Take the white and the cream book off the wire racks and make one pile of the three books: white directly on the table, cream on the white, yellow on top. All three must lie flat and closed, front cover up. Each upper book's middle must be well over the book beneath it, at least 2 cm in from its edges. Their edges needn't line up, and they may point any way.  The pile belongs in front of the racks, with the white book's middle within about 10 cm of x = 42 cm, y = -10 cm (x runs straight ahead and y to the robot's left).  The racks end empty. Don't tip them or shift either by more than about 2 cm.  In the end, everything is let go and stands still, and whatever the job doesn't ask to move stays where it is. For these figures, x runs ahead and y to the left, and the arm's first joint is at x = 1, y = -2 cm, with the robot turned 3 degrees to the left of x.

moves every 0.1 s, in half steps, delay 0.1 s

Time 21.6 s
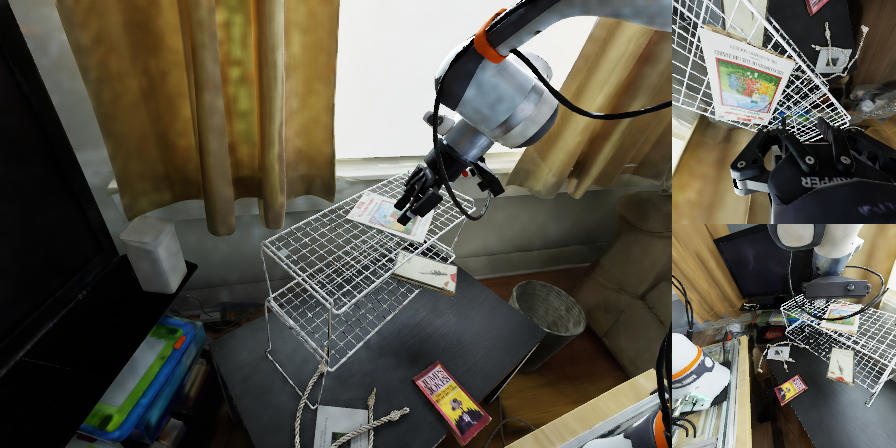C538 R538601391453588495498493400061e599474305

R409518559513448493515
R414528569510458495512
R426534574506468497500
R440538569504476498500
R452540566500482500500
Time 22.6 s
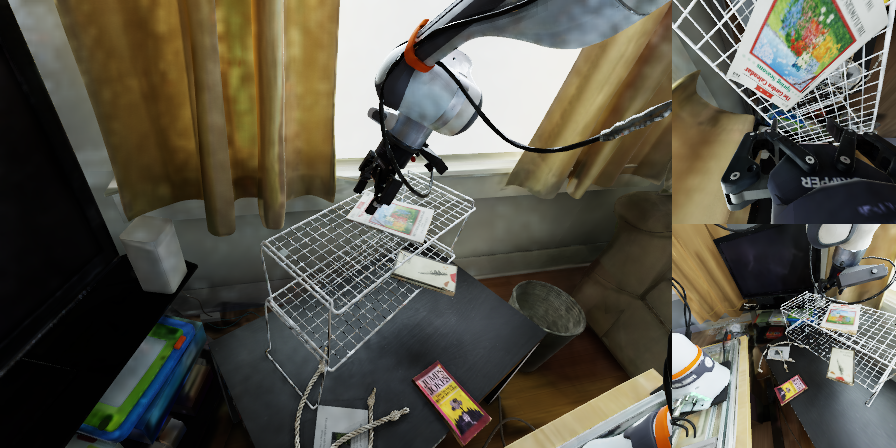C538 R520607408460591490525500403084e587485322

R477522532498492502500
R479522530498494500500
R481522531498494500500
R484520527498494500500
R486518521498494500500
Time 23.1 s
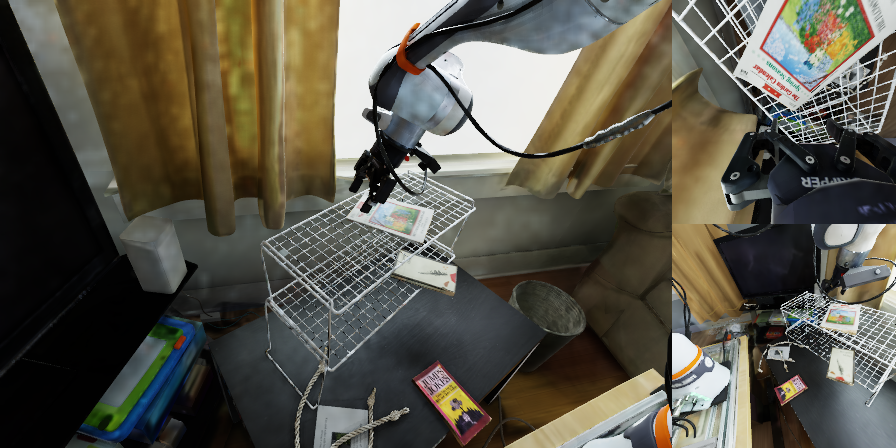C538 R518609411459591490525500403084e585487324

R489516517
R491514513
R491514513
R493512511
R493512511
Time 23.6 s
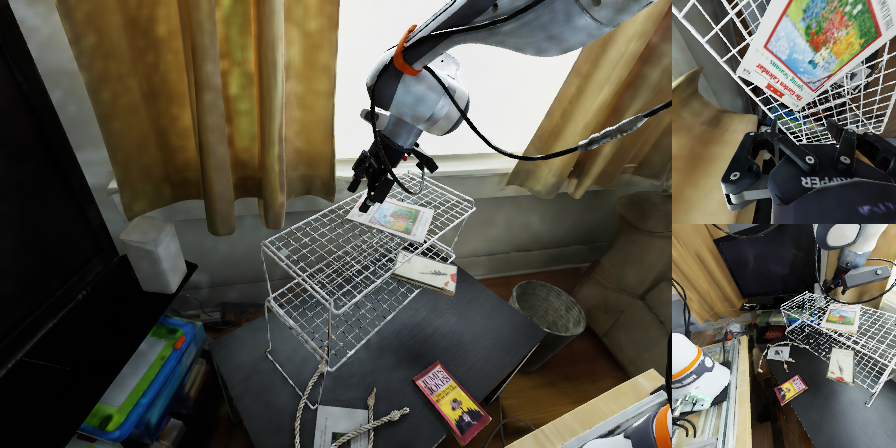C538 R518609412460591489526500404084e584488326

R495510510
R496506506
hold
hold
R500496496
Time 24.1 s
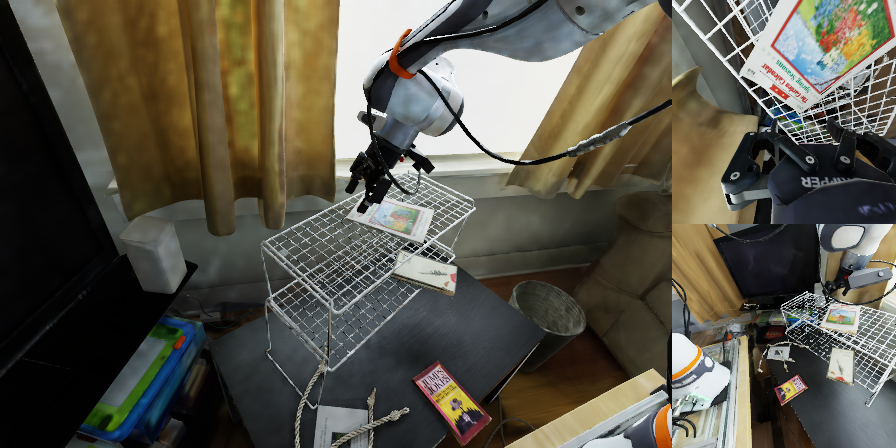C538 R517611413460591488528499404084e583490328

R500496496
R500498496
R500498496
R500498496
R502498496
R502498496
R502498496
R502514498502500500500
R502530500504500502500
R502530502
R501538506506502502500
R499542510508502503500
R497540510508504505500
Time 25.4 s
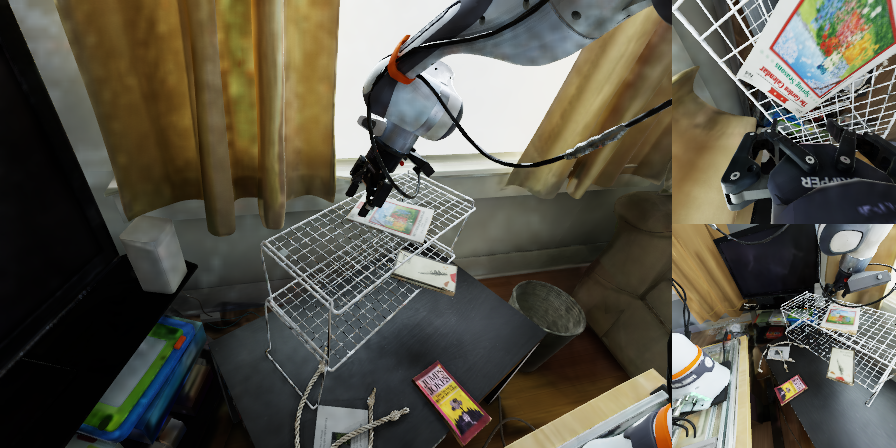C538 R518614413461591488530500405084e583491328

R493538507506504504500
R491534507504504504500
R491530507
R489528507
R489528507504504504500
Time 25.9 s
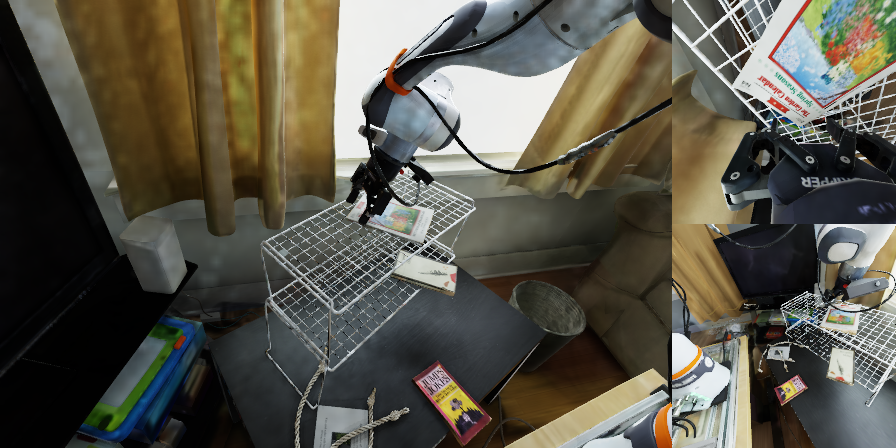C538 R519619413460591489530501405084e582493330

R489528507504504504500
R489524507
R489518507
R489514509
R489510509
